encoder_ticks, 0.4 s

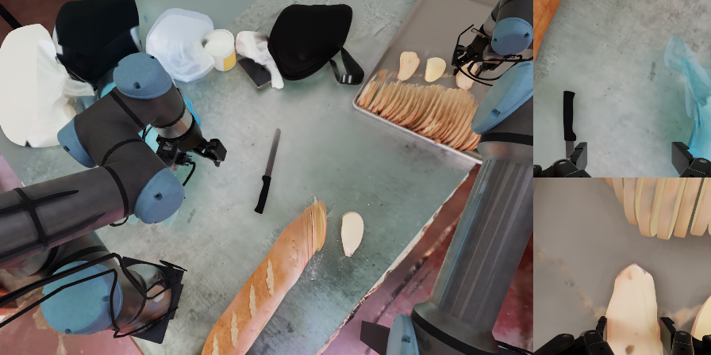R joints 79 -20 44 -115 -90 -8, 866 -398 17, 0 0 -100, 6 100 0, 57. L joints 56 -102 140 -128 -90 -34, 340 290 212, 0 1 -100, 0 100 1, 87. Camera 84 -9 871, 34 18 -92, 22 -97 -11
2944,1823,2554,741,1023,1958,57,2684,888,3637,596,1023,1661,87

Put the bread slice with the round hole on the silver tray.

2944,1821,2551,750,1023,1958,71,2684,888,3637,596,1023,1661,87
